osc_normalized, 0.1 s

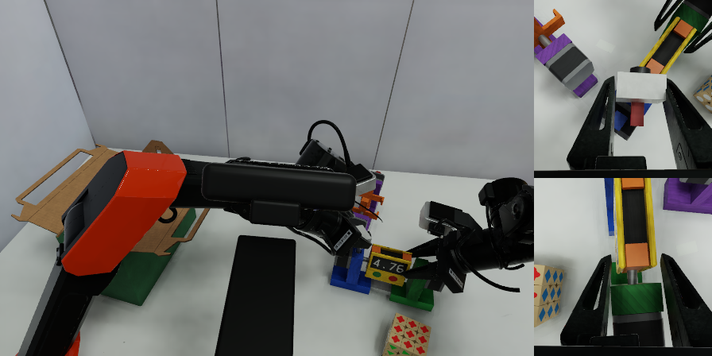R 260 -238 90, 22 68 -70, 96 -26 6, 36. L 275 -135 130, 28 -72 -64, -89 -44 10, 34. Camera -154 -37 593, 77 10 -63, 13 -99 0

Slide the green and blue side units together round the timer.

[0.000, 0.000, 0.000, 0.000, 0.000, 0.000, 0.46, 0.000, 0.000, 0.000, 0.000, 0.000, 0.000, 1.00]
